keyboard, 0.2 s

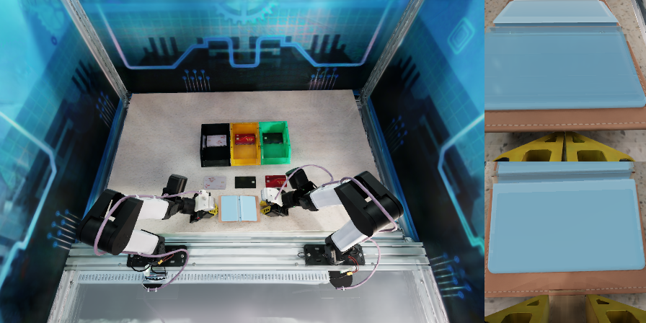R 68 930 338, -82 57 -5, -5 1 100, 20. L -108 922 323, 86 52 2, 2 0 -100, 0. Camera 942, -1 86 50, 100 1 0

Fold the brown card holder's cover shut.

R> x6 L> d8 r6 w1
